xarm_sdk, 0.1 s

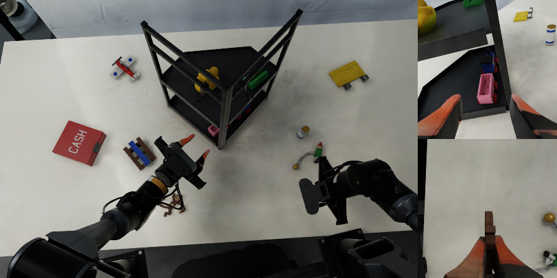R 156 -231 83, -2 10 -99, 99 11 -1, 8. L 301 75 129, 67 -65 -35, -74 -63 -24, 49. Camera 73 59 874, 31 -2 -95, -8 -100 -1
right.set_servo_cartesian([155.9, -231.3, 83.1, -179.6, -5.9, 96.0])
right.set_gripper_position(71)
left.set_servo_cartesian([300.6, 75.0, 128.9, -145.7, -64.7, -81.0])
left.set_gripper_position(417)

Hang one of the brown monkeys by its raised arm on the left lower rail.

right.set_servo_cartesian([156.1, -216.7, 92.1, -174.5, -8.2, 86.4])
right.set_gripper_position(0)
left.set_servo_cartesian([269.2, 78.8, 151.9, -133.7, -60.1, -89.1])
